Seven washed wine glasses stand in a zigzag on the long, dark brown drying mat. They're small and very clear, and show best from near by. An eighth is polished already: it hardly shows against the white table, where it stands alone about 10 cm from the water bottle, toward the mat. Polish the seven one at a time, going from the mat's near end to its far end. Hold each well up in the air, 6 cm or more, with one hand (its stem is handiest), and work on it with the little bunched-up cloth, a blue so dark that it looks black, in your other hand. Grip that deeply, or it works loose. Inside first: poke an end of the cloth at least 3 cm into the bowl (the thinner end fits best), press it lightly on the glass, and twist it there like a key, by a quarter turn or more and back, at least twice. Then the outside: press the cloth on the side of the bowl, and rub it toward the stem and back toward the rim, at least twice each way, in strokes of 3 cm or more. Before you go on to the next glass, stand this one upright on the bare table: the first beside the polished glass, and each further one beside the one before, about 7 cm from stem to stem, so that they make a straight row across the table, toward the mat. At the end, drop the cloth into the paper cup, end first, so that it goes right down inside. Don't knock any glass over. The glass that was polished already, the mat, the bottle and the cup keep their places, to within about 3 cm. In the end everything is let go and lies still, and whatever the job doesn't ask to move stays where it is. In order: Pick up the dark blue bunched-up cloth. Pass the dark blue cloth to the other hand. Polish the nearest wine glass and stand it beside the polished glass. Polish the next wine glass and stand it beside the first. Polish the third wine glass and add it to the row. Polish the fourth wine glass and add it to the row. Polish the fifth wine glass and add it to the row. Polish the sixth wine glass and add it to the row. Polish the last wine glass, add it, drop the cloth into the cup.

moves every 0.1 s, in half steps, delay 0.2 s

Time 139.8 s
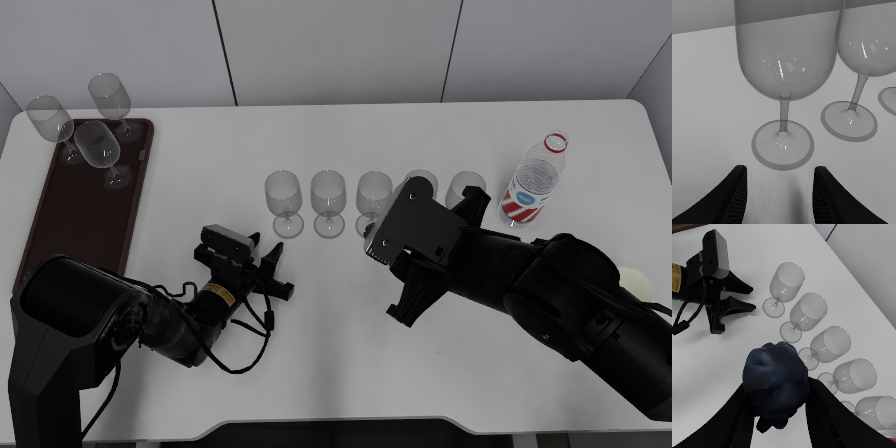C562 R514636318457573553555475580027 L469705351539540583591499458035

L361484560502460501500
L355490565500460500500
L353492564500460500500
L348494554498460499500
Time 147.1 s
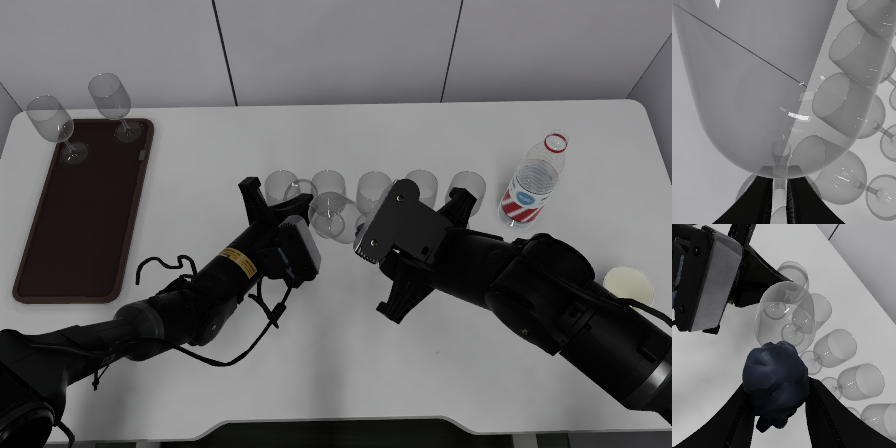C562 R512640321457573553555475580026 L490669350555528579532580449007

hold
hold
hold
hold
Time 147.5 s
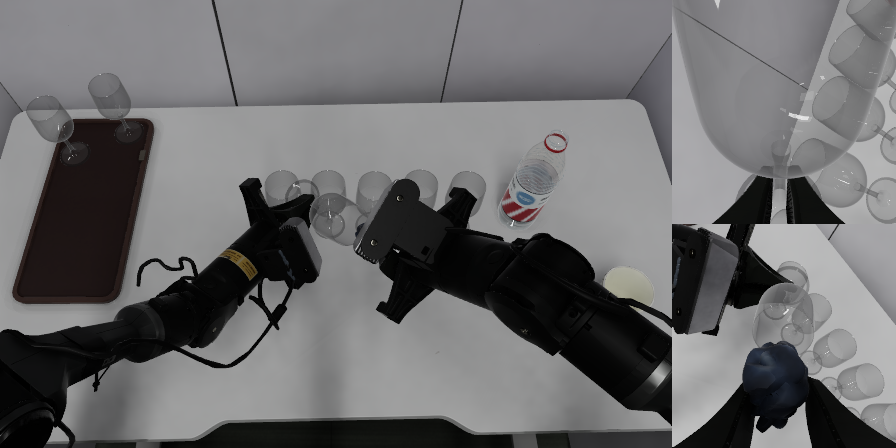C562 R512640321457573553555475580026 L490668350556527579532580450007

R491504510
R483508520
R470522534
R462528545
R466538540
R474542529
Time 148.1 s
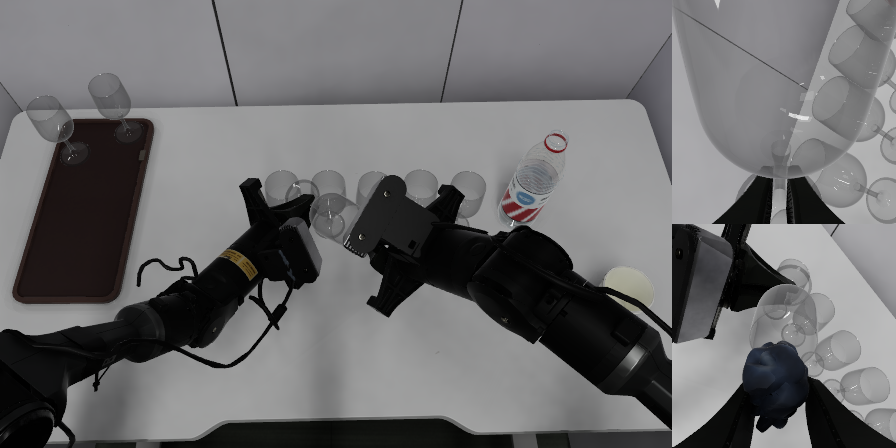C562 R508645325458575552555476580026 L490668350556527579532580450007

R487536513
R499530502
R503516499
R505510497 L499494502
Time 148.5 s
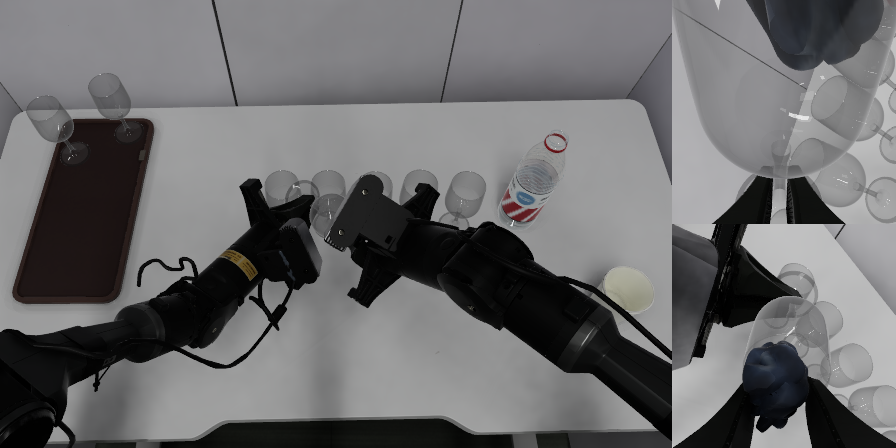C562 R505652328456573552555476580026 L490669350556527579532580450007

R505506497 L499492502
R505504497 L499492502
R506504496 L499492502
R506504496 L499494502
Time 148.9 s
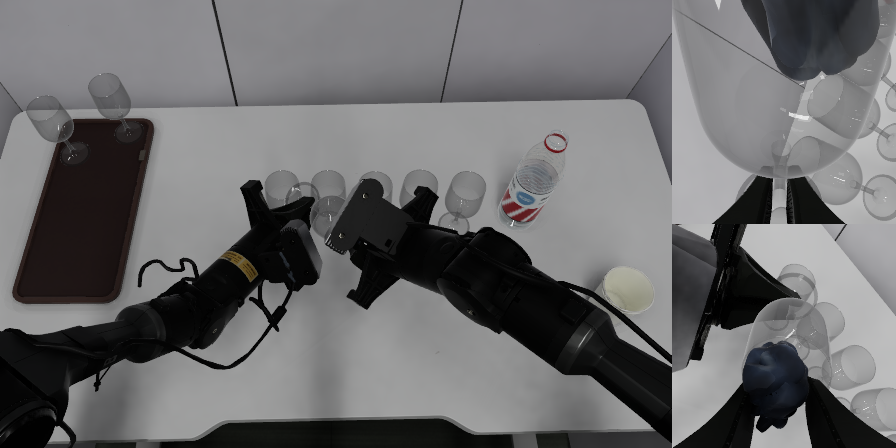C562 R504652329456572553555476580026 L490670350556528578531580450007

R506504496 L499494502
R505504497 L499494502
R503504497 L499494502
R503504497 L499494502
R503504497 L499494502
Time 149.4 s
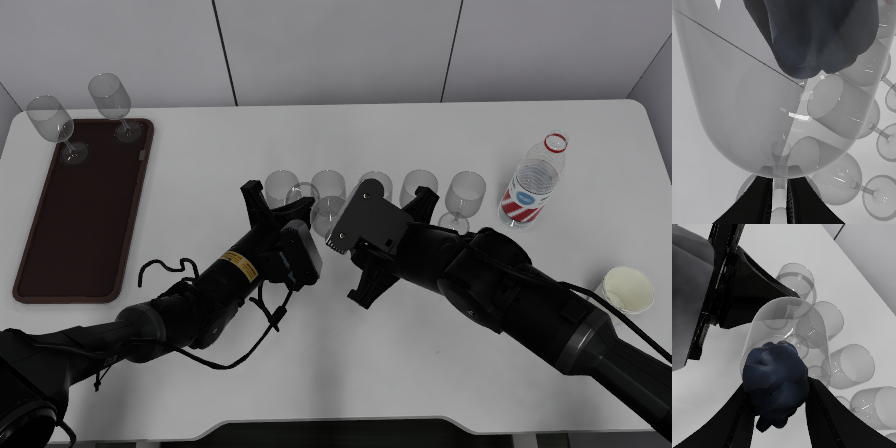C562 R505652328456573553555475580026 L490670349556528578532580449007

R503502497 L499494502
R503502497 L499494502
R501502498 L499496502
L499496502
L499496502
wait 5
R501504498
R503506497
R503506497
R503508497
R503508497
R503508497
R503508497
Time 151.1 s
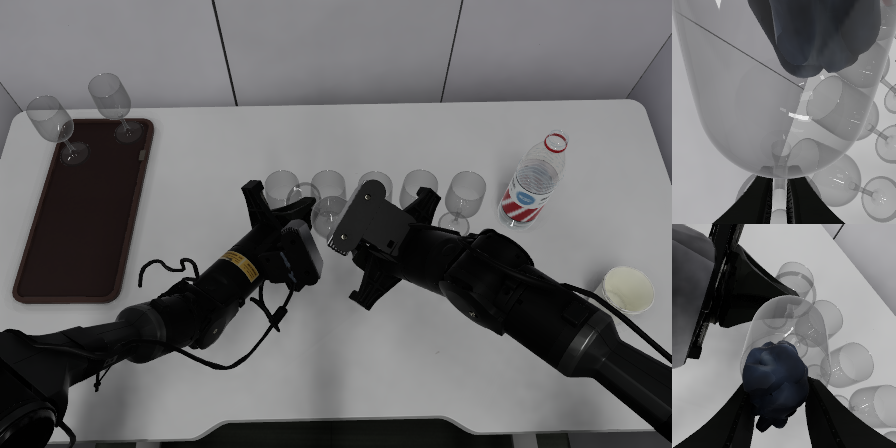C562 R505652328456572553555475579026 L490669349556528578531580449007

R503508497
R503506499
R503506499
R501504498
R501504498
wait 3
R500504500483530522490
R501504498465558543490
R503504499448584565490
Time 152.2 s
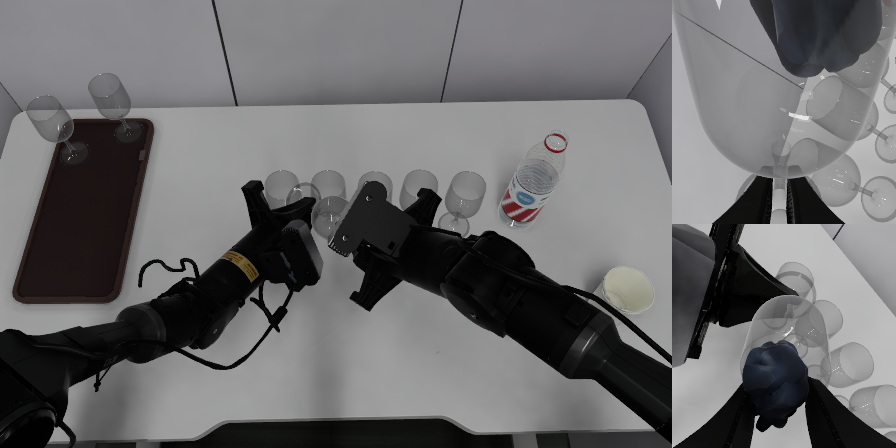C562 R505652328456572554559478578026 L490669349556528578531580449007

R501506496438598577490
R500506494432604581490
R498506493431606585490
R498504493431606585490
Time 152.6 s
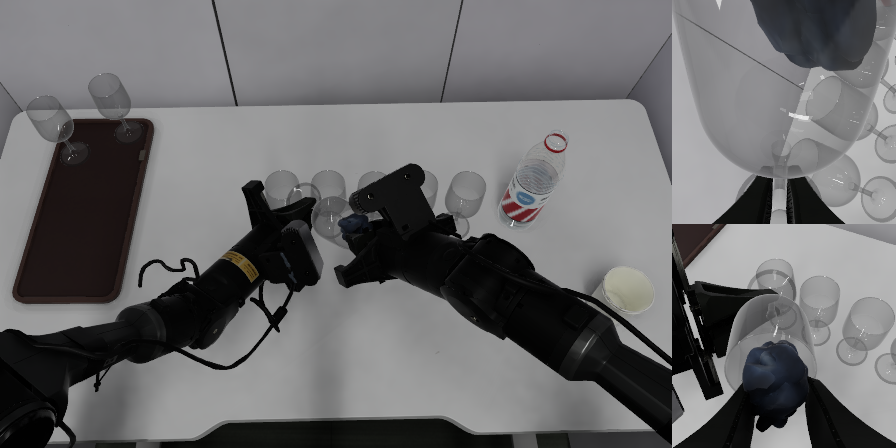C562 R506653329456571555589527536026 L491669349556528578531580449007

R498504493431608585490
R499502497432602579490
R498498499439594573490
R501502498478532522490
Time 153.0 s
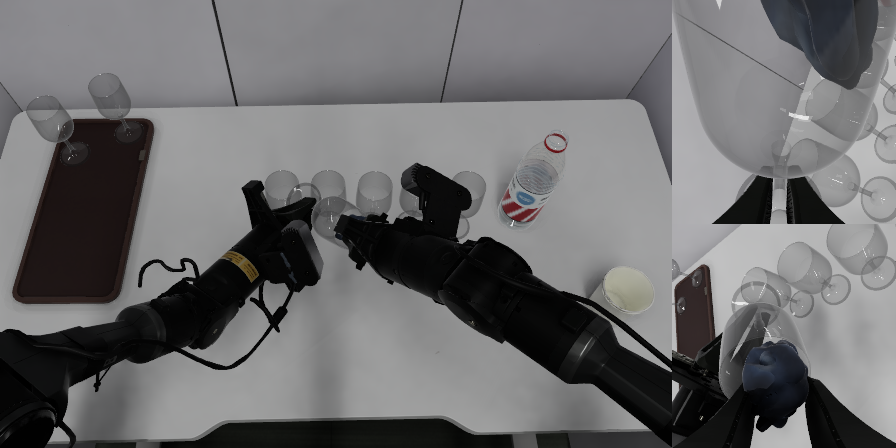C562 R505653328455571555566567467026 L491669349556528578531580449007

R503506497514474477490
R504506499545426439490
R504504499559404422490
R504504499565396416490
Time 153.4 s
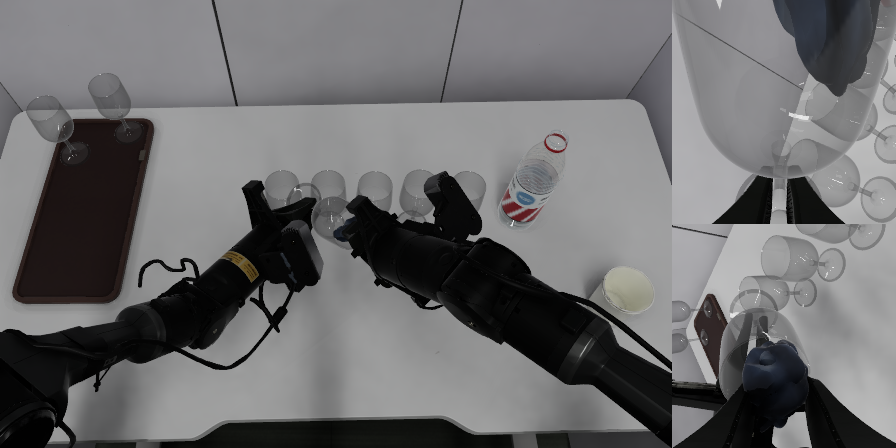C562 R504653327455571555564568465026 L491669349556528578531580449007

R504502501566392412490
R504502501568392413490
R504500501568392413490
R504500501562398417490
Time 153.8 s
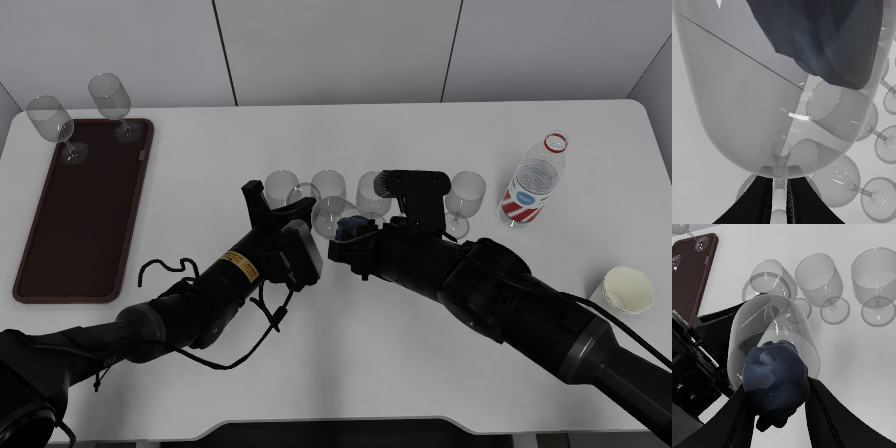C562 R505653328455571554589530534026 L491669349556528578532580449007

R502500501559404422490
R502502501520466471490
R504504499482526517490
R504504499450576557490
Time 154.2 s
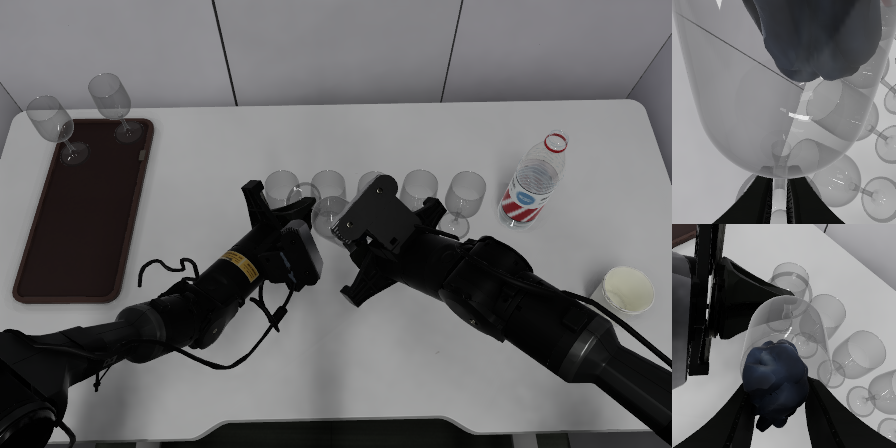C562 R505652328455571554562481576026 L491669349556528578531580449007

R503506497436596574490
R501506496432604581490
R501506496431606583490
R501504496429608584490
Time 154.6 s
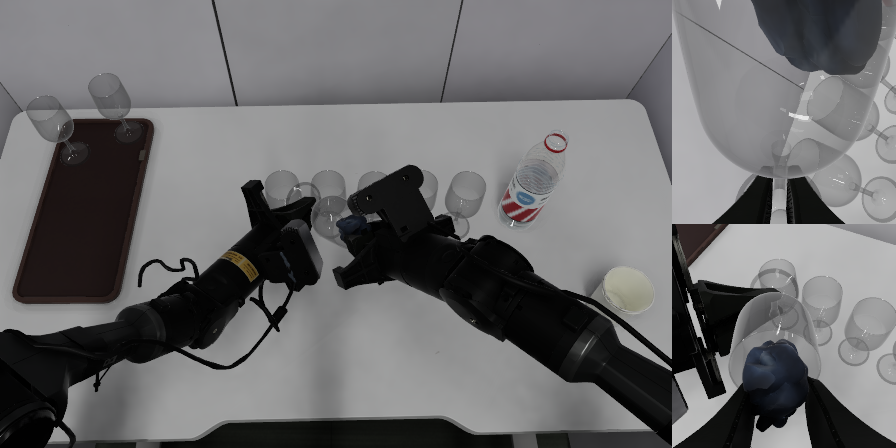C562 R506653328456571555589527537026 L490669349556528578532580449007

R499504496429608584490
R499502496432602579490
R498500499438594575490
R501502498477534524490
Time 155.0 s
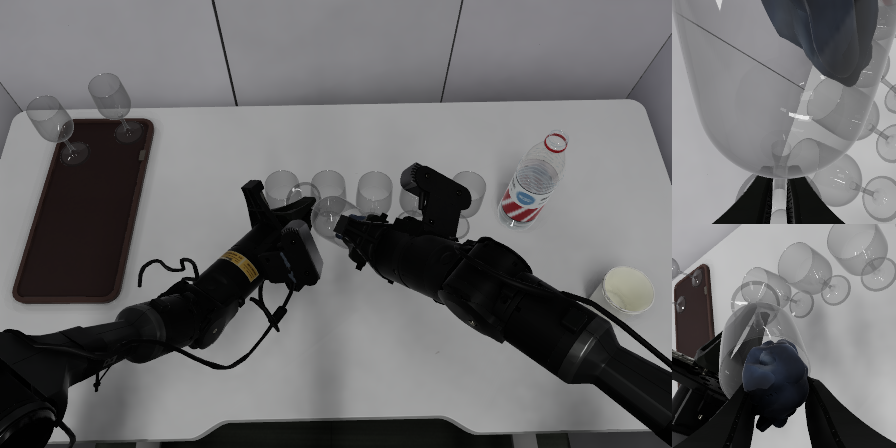C562 R505653328455571555567567468026 L490669349556528578531581450007

R503506497513476479490
R503506499544428441490
R504506499559404422490
R506506500566394414490
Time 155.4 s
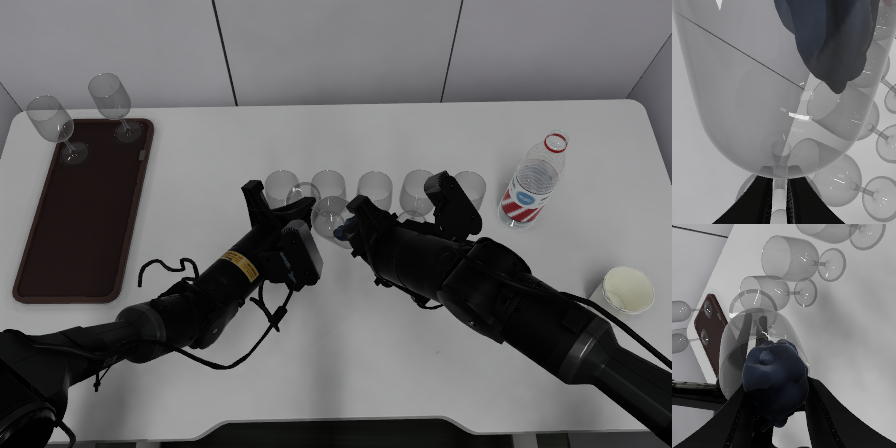C562 R504653327455571555564568465026 L490669349556528578532580449007

R506504502568392413490
R504502501566392412490
R504502501566392412490
R504502501562398417490
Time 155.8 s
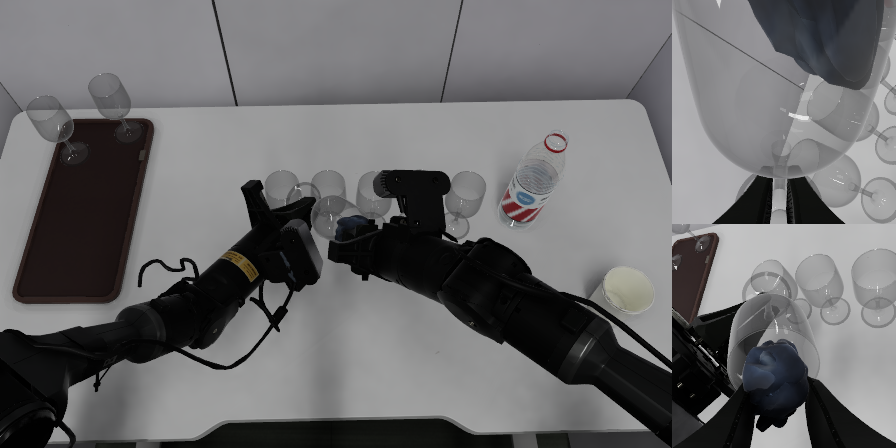C562 R505653328455571554589530534026 L490669349556528578532580449007

R502500501559406422490
R502500501537440449490
R502502501517470474490
R503502499504490489490
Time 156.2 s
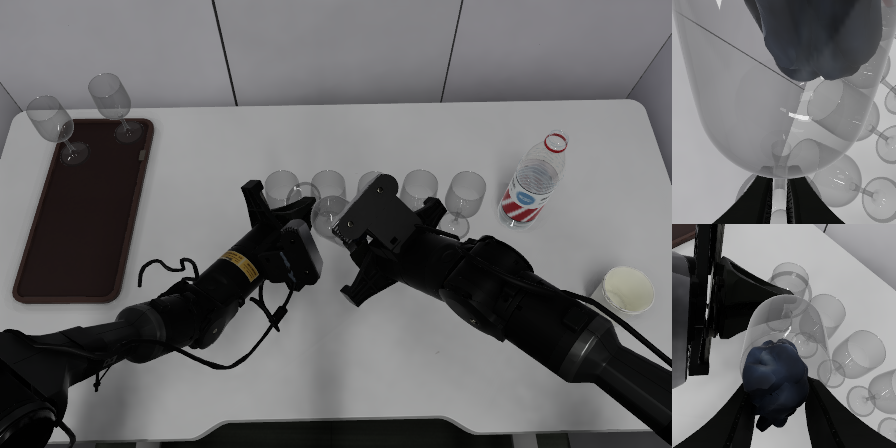C562 R505652328456571554560479577026 L490669349556528578532580449007

R502502501500496494490
hold
R505478497
R508454494
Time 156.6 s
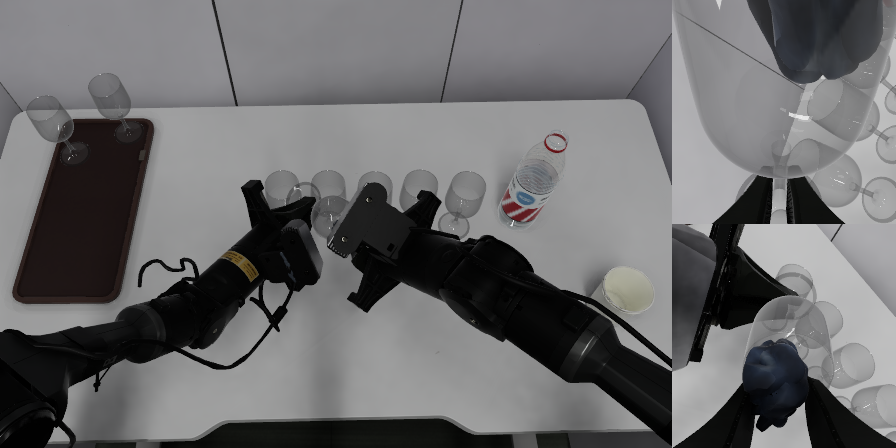C562 R505652328456571554557475579026 L490669349556527578532580449007

R516442482 L500502500498500499494
R519434473 L500504500497500497494
R517434468 L501506498495500490494
R512434470504498508490 L501508498490500484494
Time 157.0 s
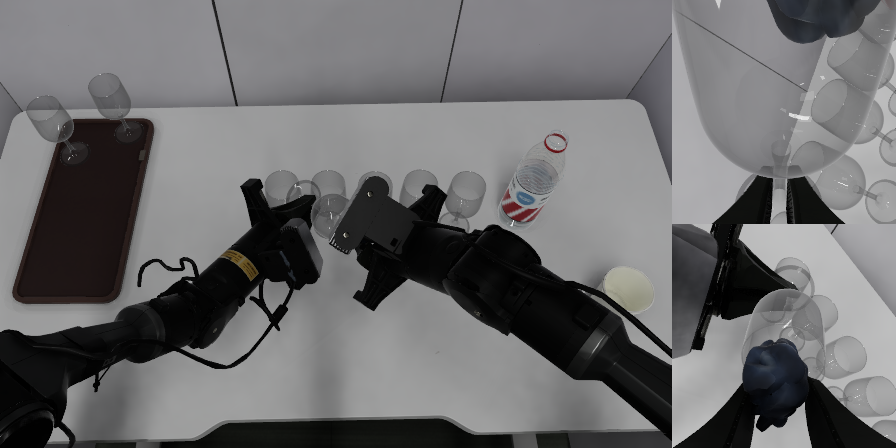C562 R508647326459575553555474579026 L491668350556526579533580450007

R502448475504498508490 L501510496485500468494
R493458481506500508490 L502516494479500455494
R477452495510498514490 L511528487475504452494
R473448504512500514490 L512542481473508453494
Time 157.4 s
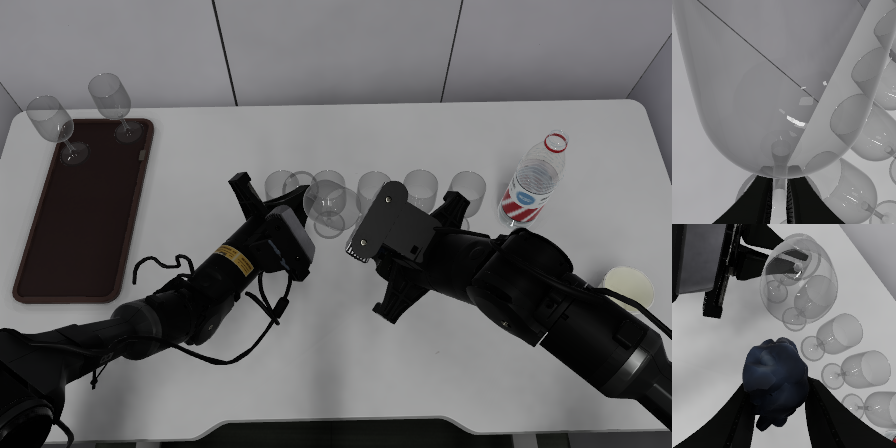C562 R512645320463579549554476580026 L489663352557516581552569450007

R472452516514500515490 L513548479476508465494
R469460526514500515490 L513546479479508474494
R464470535512500514490 L513546479484508491494
R461472538513500517490 L511546480489508503494
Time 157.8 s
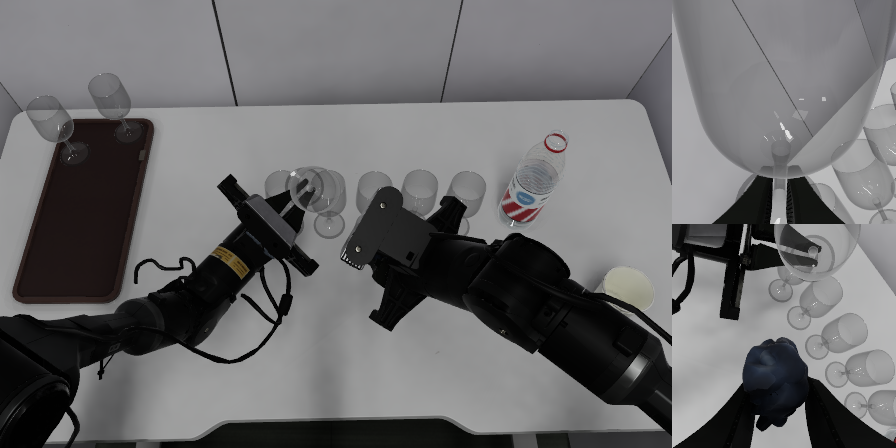C562 R511644320463579549554475580026 L489662352560506580569546444007

R458466539513498517490 L511548480491508510494
R458464539515498518490 L511550480491508514494
R466458533515500518490 L512550481491508514494
R471456524513500519490 L512550481491508514494
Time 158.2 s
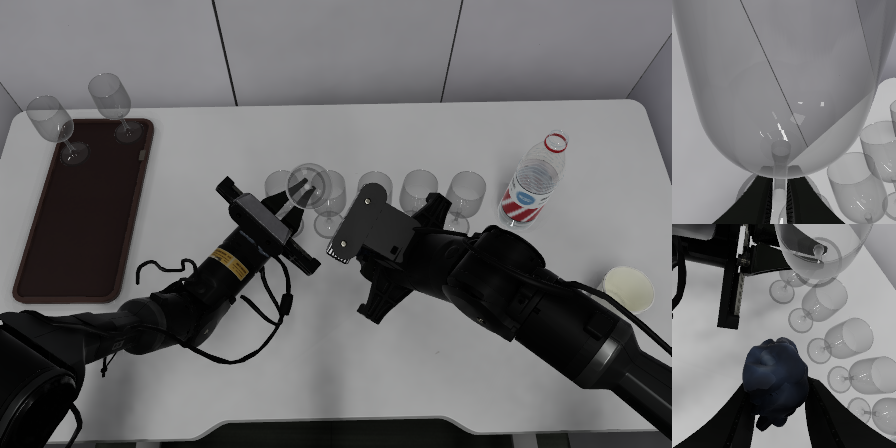C562 R507647323464580548554476581026 L489662352560503580572541444007

R476454522513500517490 L510542482492506512494
R479452520513498517490 L506528489495504509494
R479454519513500517490 L504516493498502508494
R477454518513500517490 L506508496
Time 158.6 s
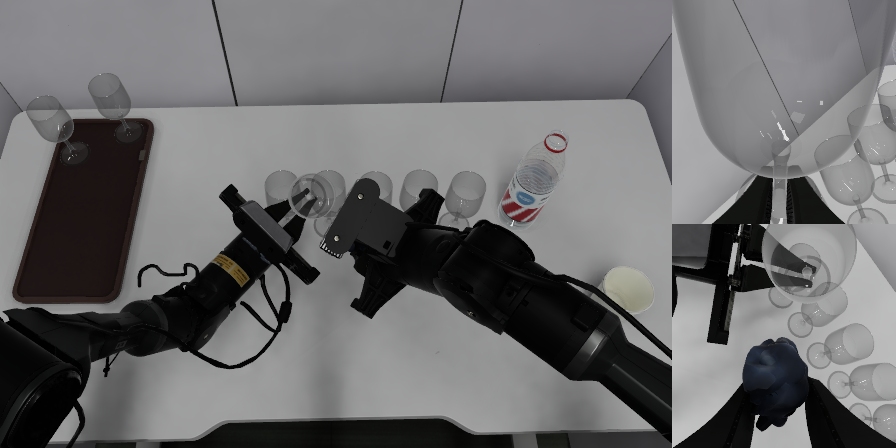C562 R507648324463579549554476581026 L490667351562509578569542441007

R481460515512500514490 L505502497
R489472509509500511490
R494486504504500506490
R497490503
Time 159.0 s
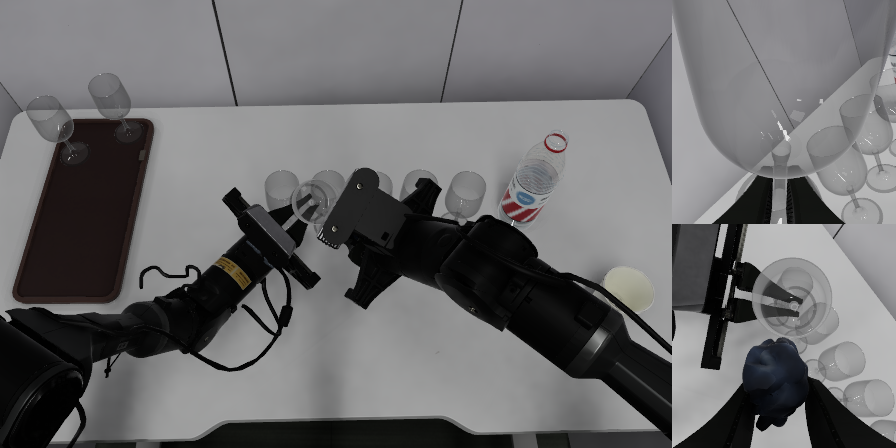C562 R504644325459575552555475580026 L490668350562511577567543440007

R497490503
R497490503
R497492501
R497492501
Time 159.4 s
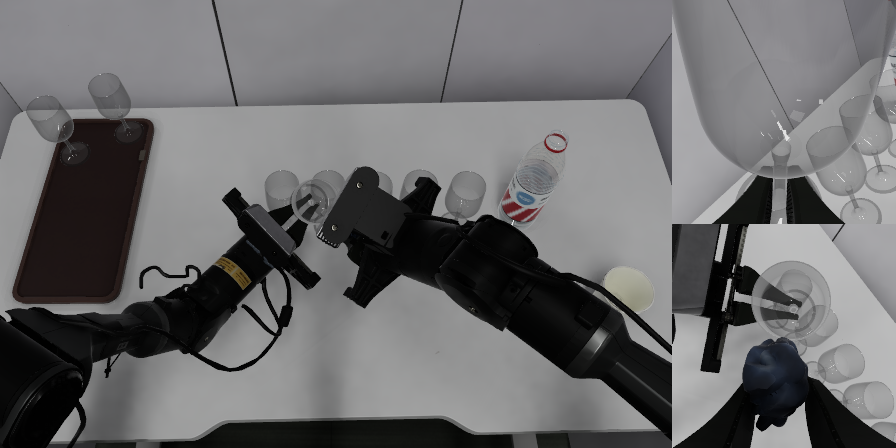C562 R504643326459575552555475580026 L490668350562511577567543440007

R497494501
R499494502
R500494500
R500496500
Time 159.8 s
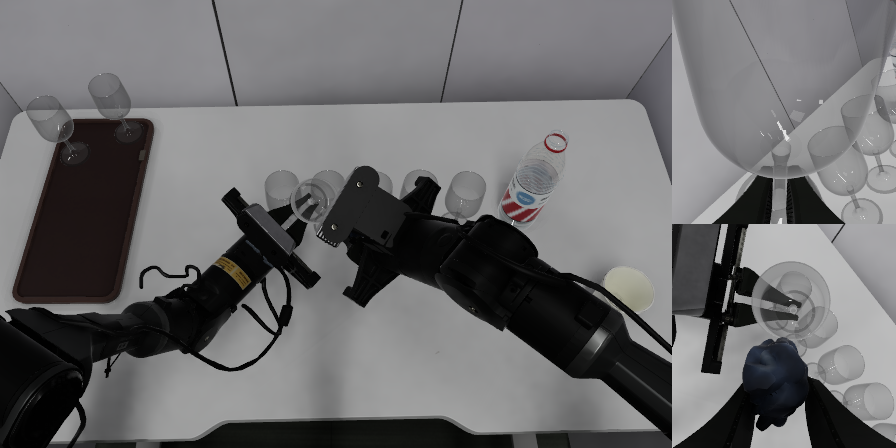C562 R504643326458574552555475579026 L490668350562510578568542440007

hold
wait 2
R499510504
R499520508
R500538515
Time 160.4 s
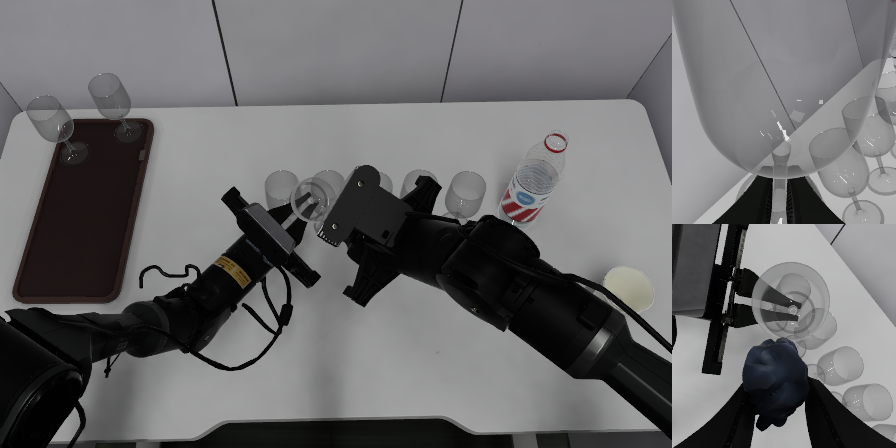C562 R504643326458574553555475579026 L490668350562510578568543440007

R500552521
R498560527 L503496497
R495564530 L503496497
R494556525 L503496497
